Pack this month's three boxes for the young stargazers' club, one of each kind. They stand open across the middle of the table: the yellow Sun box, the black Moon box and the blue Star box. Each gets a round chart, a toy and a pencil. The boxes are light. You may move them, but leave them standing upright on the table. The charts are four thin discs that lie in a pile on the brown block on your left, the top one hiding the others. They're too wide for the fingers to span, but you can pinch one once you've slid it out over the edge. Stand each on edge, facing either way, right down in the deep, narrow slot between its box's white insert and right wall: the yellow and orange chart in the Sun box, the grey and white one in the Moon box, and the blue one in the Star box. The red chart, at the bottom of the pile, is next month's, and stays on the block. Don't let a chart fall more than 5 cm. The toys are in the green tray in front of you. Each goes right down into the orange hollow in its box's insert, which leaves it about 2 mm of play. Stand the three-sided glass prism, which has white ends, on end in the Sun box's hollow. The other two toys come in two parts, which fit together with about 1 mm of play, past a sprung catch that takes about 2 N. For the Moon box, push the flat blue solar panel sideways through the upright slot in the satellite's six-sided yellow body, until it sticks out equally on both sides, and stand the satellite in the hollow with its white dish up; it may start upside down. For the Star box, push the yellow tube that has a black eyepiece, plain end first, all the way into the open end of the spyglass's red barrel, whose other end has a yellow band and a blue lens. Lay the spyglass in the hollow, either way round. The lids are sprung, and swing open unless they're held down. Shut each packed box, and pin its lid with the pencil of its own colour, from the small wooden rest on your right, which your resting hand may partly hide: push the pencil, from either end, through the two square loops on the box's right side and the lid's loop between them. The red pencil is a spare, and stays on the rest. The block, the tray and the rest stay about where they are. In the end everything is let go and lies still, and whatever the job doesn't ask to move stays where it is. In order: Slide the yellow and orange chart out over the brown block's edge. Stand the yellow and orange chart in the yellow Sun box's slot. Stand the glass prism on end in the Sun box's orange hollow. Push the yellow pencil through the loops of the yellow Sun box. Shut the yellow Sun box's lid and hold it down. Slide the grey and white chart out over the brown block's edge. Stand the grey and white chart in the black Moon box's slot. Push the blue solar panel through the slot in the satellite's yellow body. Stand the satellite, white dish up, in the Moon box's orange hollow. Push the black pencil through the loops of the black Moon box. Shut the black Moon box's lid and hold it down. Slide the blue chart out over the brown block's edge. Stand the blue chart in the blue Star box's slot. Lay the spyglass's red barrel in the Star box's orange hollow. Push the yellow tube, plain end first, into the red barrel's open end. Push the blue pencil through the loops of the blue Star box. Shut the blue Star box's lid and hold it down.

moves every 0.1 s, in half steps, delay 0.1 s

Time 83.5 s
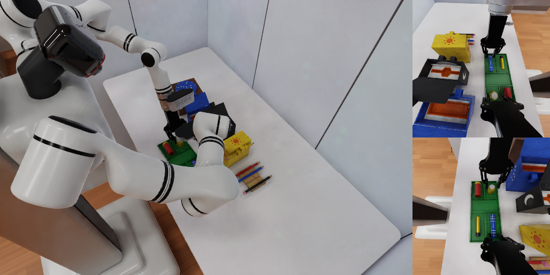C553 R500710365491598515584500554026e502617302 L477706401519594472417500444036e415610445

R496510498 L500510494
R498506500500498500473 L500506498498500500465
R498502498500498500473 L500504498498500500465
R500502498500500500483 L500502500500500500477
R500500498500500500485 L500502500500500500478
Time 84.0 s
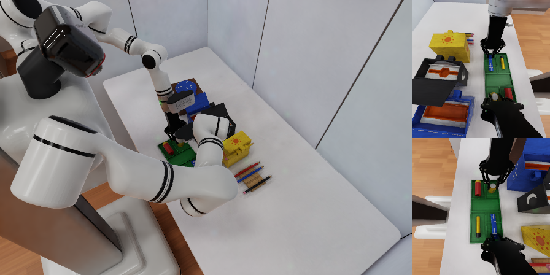C553 R500712365491598515584500555015e502617302 L477707400519594472417500445023e415611445

R500500498500500500485 L500502500500500500478
R500500498500500500485 L498502498500500500478
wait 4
R500470500 L500472500
R500440500 L500442498
R501448510510488493490 L502446498492488504490
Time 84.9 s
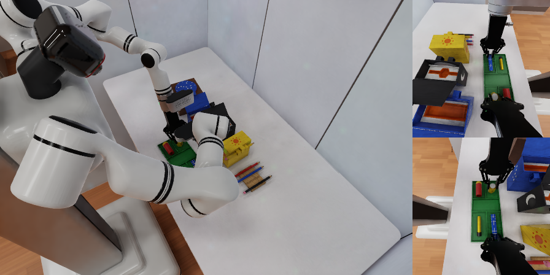C553 R499708365490598515584500554015e502617300 L477704399519594471417500445023e415610445

R499472516517476489490 L498470494483478511490
R497486514521472487490 L495484490479474513490
R497486516523474487490 L495484486479472513490
R497486514523474487490 L495484486477472513490
R497484516521474487490 L495484486477472513490
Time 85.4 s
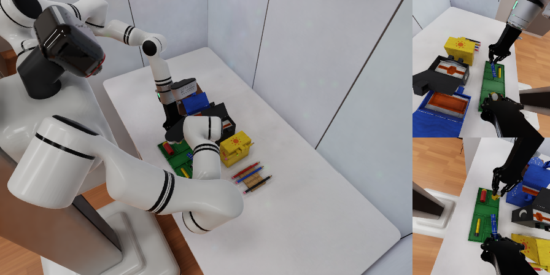C553 R498701369495596529570482569015e503615292 L477696396517590460430483431023e413608447

R497484516521474487490 L495484486479472513490
R497484518523472487490 L495482484479472513490
R497484514523472489490 L497482486477472513490
R497484516521474489490 L497484488477472513490
R495484516521476489490e484502465 L495484486479472513490
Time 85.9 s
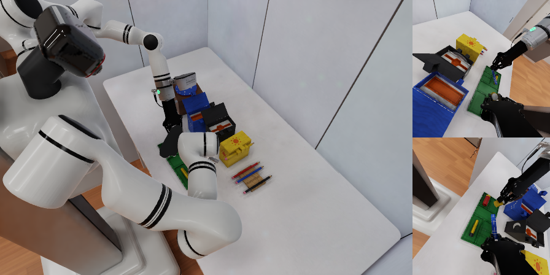C553 R497697373496588546547461579015e502615282 L476692393519583448452461421023e409610447

R493482516523474489490e484502465 L495482482477474513490
R493482516523474489490 L497480482477474511490
R495482516521476489490 L497482484477472513490
R505480520521476489490 L497482482479472513490
R513478519519478489490 L499484484481476511490
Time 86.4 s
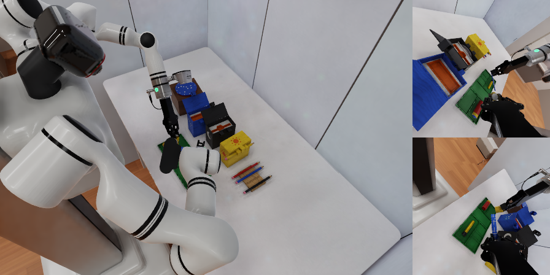C553 R495693378492578562521441578015e500613275 L475687389524574437477442422023e404613446

R515480515514486493490 L499488490486484505490
R511482513510492497490 L504492494490488505490
R511484513508494498490 L506494494492492504490
R509484513506494498490 L508494494492492502490
R507486512504494498490 L506494496494494502490
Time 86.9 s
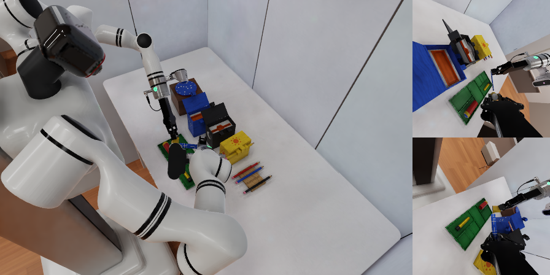C553 R497688381488572568510432573015e503609274 L476685387528569433490433426023e401615446

R507488510504496498490 L504494496496494502490
R507490510504496498490 L506496496496494502490
R507490510504496498490 L504496496496496500490
R507488512504498498490 L504496498496496502490
R507490510 L504496498496496502490
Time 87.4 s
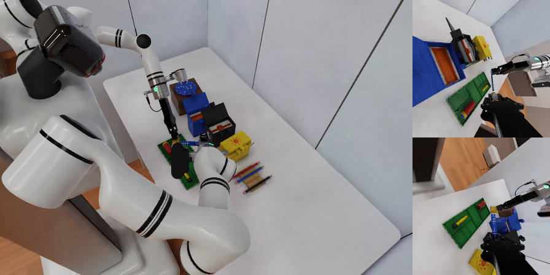C553 R498686382487570570505430571015e504607275 L476684386529568432494430428023e400615445

R504494506 L504498498
R502496504
R502496504
R502496502
R502498502
R500498502
hold
R498498502508500500490
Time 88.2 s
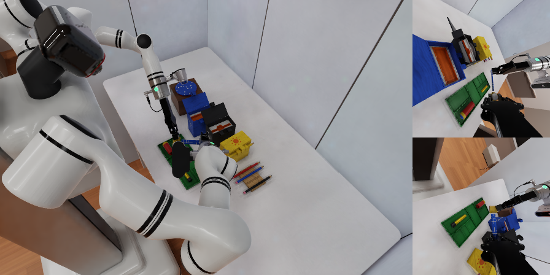C553 R499685383487570570505430571015e504607275 L477684386530567432496430429023e400615445

R494498502514502501490
R492504498508504505490
R492504498
R496502500
R496504500
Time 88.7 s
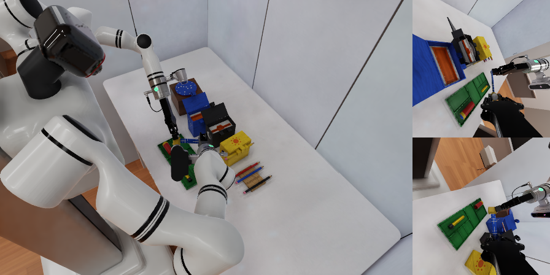C553 R498685384487565575505425566015e501610273 L477684386530567432496429429023e400615445

R496502500
R496500500
R496498498
R496500496
R496502496
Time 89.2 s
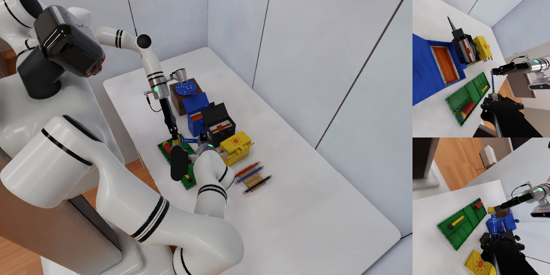C553 R498685384487565575506425566015e501610273 L477684386530567432496429429023e400615445

R496506496
R496506498
R496504500
R492502500
R490502499
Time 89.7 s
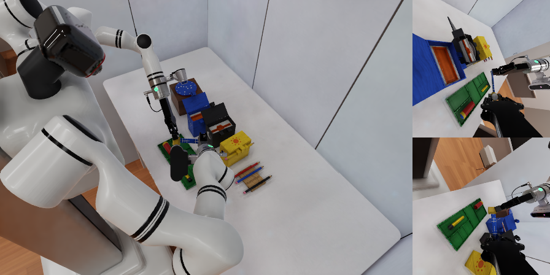C553 R498685384487565575506425566015e501610272 L477684386530567432496430429023e400615445

R484500499
R480500499
R476500501
R500500500500500500490 L504498502
R500500500 L506496502
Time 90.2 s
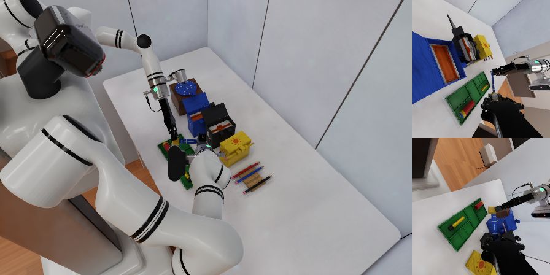C553 R497685384489565575505425566015e501610272 L476684386529567432496429429023e400616445

L506496502
R496500500 L504498502
R496500500 L504498502
R500502498
R504506496500500500490
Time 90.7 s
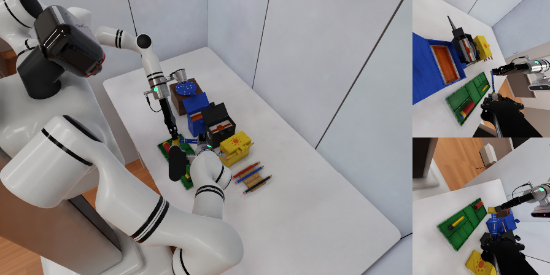C553 R497685384489565575505425566015e501610272 L476684386529567432496429429023e400616445

R506506496
R504506496
R502504498 L494504500
R502504496 L494504500
R502504496 L494504500
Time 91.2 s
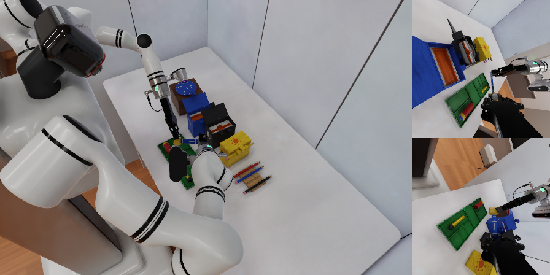C553 R498685384488565575505425566015e501610272 L477683386530566432496429429023e400615445

R504504496 L496502500
R502502498 L496502500
hold
hold
hold
hold
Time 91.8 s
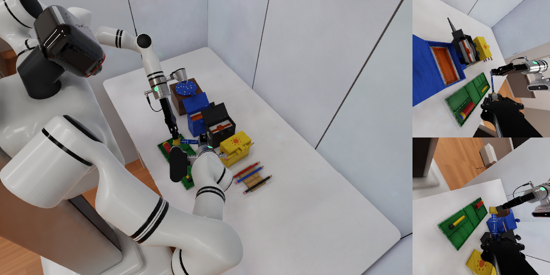C553 R498686383489565575506425566015e501610272 L477684386530567432496429429023e400615445

R502498500500500496490
R504496500500500494490
R502494502
R498496502
R498496502
R498494502
